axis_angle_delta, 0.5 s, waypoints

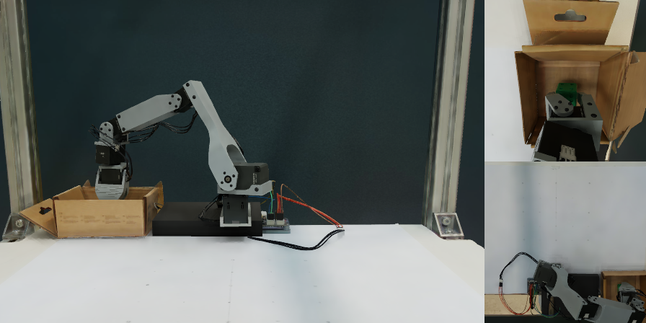R -50 -158 25, 1 -5 -100, -100 -4 -1, 25. Camera 506 10 167, -99 0 -14, 0 100 0

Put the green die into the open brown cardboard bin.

position: -0.1 0.0 0.0; rotation: -0.47 0.19 -0.86 0.4; gripper: 3.8
